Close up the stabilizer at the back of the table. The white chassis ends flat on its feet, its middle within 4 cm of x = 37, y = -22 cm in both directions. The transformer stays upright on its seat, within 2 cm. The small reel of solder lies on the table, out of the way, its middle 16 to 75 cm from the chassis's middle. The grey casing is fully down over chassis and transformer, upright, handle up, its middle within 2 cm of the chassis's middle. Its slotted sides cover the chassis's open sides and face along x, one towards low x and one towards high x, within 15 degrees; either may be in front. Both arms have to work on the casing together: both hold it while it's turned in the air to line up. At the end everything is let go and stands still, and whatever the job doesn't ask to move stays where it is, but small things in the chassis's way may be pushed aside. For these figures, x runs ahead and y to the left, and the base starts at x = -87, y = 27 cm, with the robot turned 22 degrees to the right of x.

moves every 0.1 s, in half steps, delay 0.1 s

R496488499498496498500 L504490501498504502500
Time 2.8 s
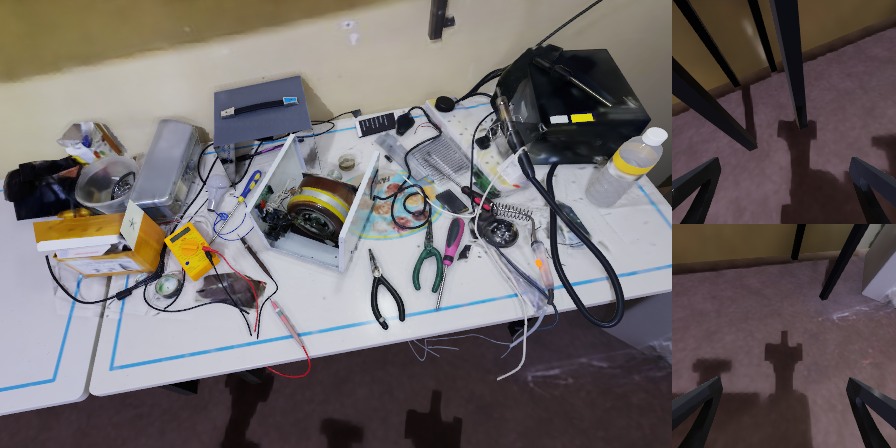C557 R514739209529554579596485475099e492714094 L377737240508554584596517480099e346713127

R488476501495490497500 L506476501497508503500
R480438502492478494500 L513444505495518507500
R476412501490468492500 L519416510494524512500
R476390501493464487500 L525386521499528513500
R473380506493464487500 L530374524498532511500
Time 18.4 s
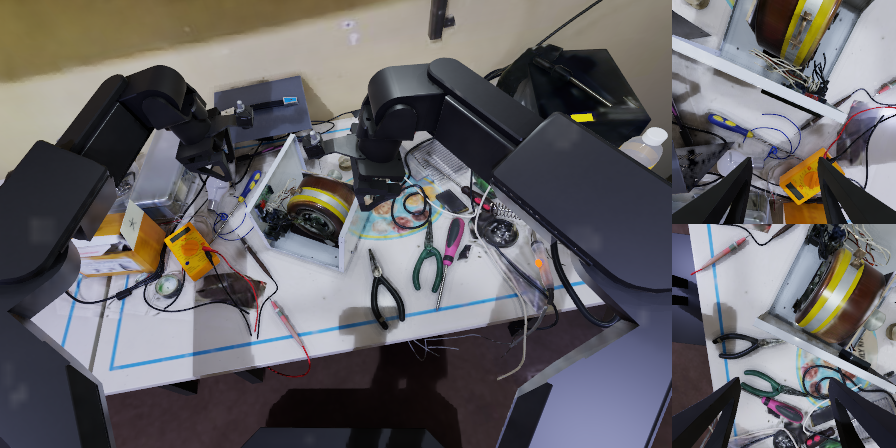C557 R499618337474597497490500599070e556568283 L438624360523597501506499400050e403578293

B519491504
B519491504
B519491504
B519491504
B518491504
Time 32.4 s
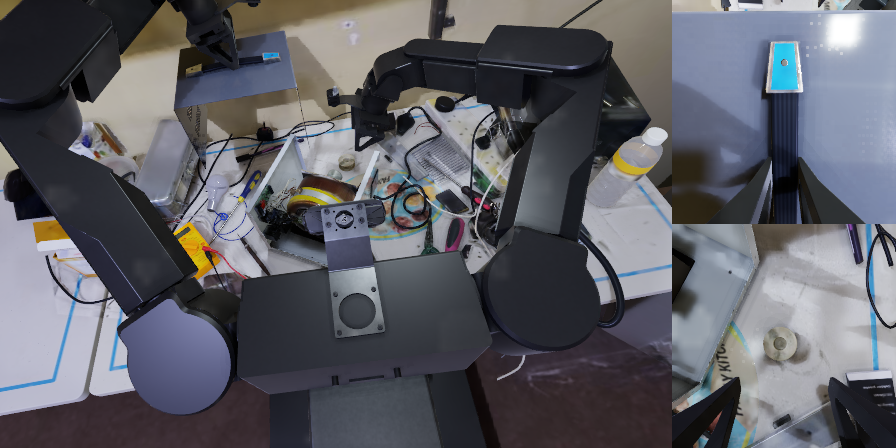C557 R496653404459591498492499600070e578585368 L442599402522598502519498402018e404554334

R501514494 L495468493
R498512496 L492468495
R501516494 L492466495
R496514496 L492468495
R496524496 L493472493
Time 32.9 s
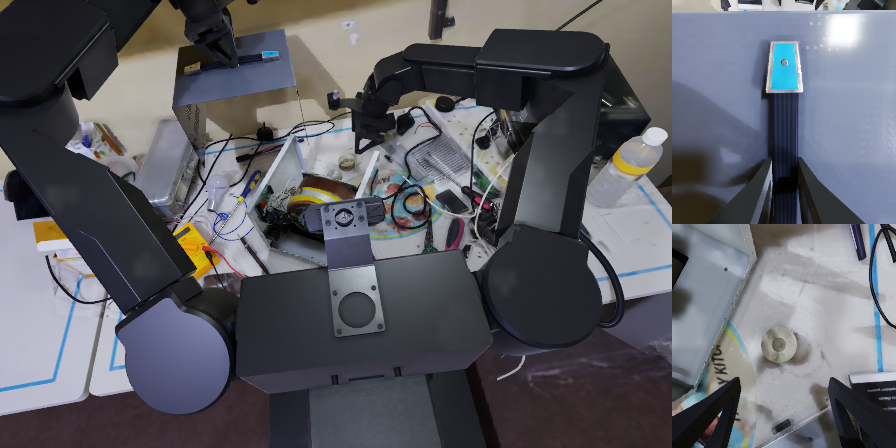C557 R496656404458591498493499600070e578587368 L442597401522598502519498402018e404553333

R497516494 L495470493
R495510493 L494470495
R494502495 L494470495
R496502496 L494470495
R496500496e502506502 L494474495
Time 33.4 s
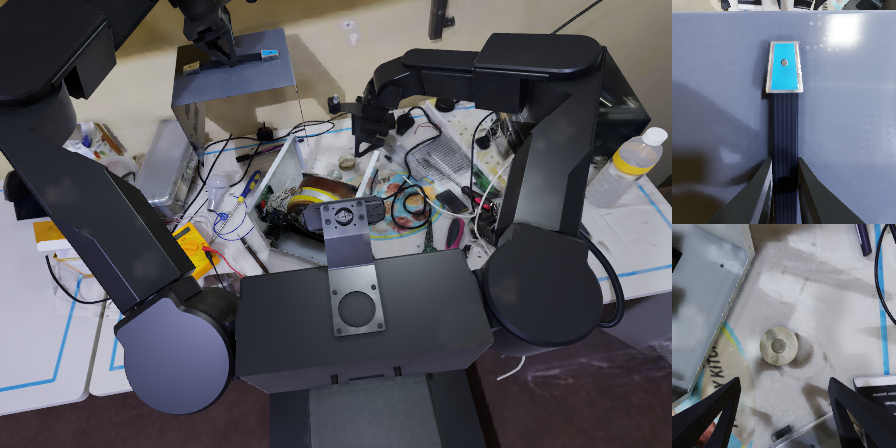C557 R496658404458591498493499600070e578588369 L442597401522598502519498402018e404552333

R496500496e502508502 L494474497
R494502495 L492474497
L494478497
L498480498
L498482498
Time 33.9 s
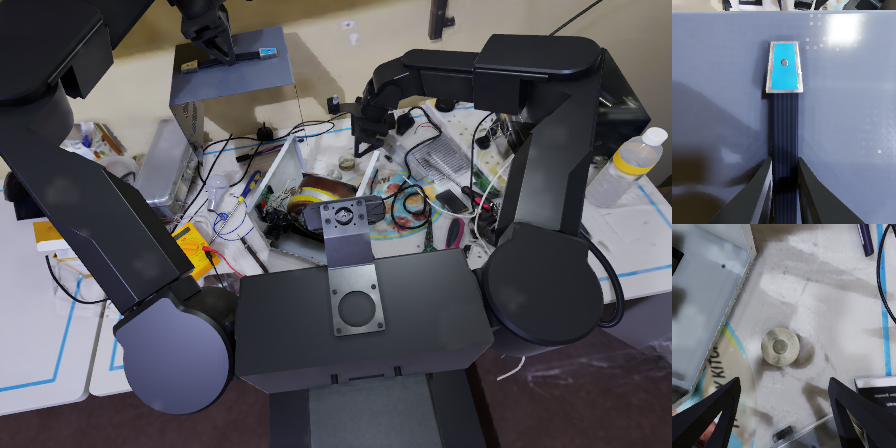C557 R496658403458591497492500600070e578589369 L442596401522597503520498402018e403552332

L498482498
L498482498
L498482498
L498482500
L500486500
L502492500
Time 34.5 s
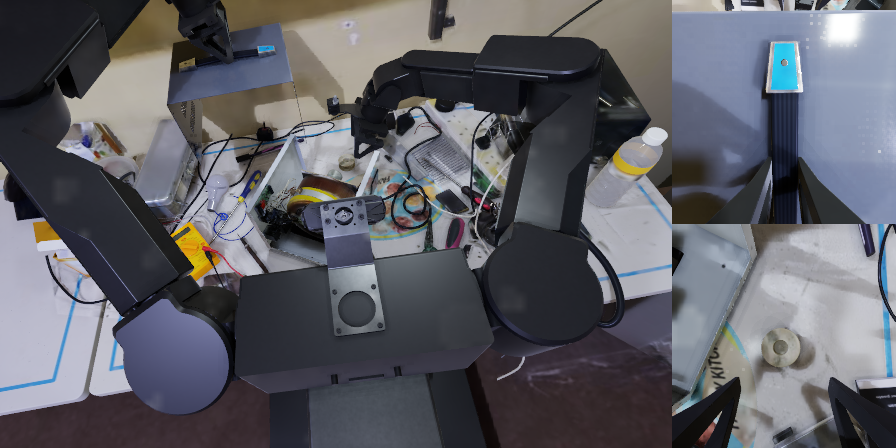C557 R496659403458591497492500600070e577589369 L441594401522597504520499402018e403551331

L500494500
L500494500
L500494500
L500494500
R492512501 L500494500
R484528500 L500494500
R474540499498500500494 L500496500
R472544501498500500494
R479536508
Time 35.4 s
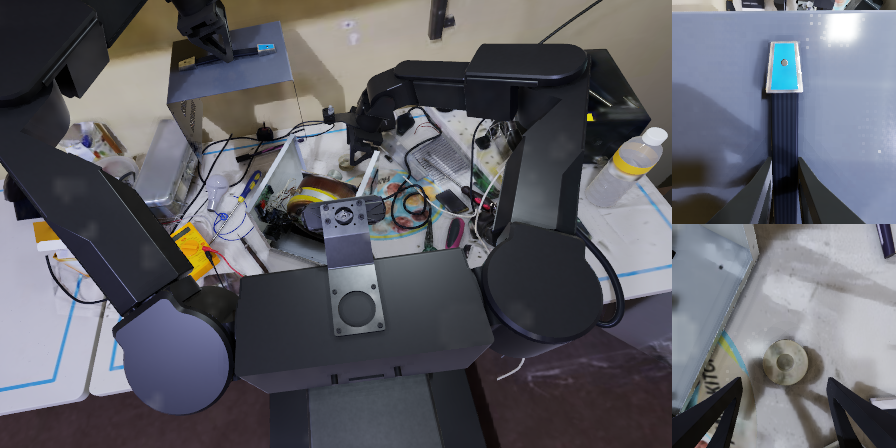C557 R492665402459591496491500600065e575592371 L441594400523597504520500402018e403551331

R485532508
R491520511
R493514509
R499506510502502500460
R503502510500502500460
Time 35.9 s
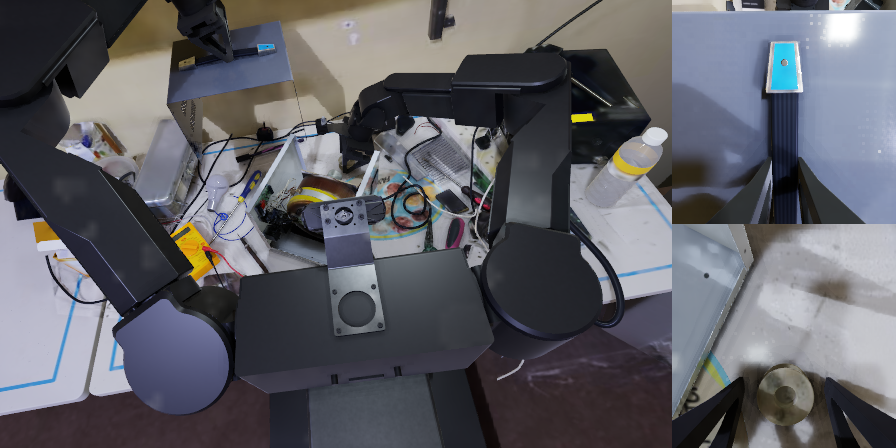C557 R488671401458591496491500600057e571596373 L441594400523597504520500402018e403551331

R505500509500504500460
R505498511500504500460
R503500506500502498460
R503500506500502498460
R503498506
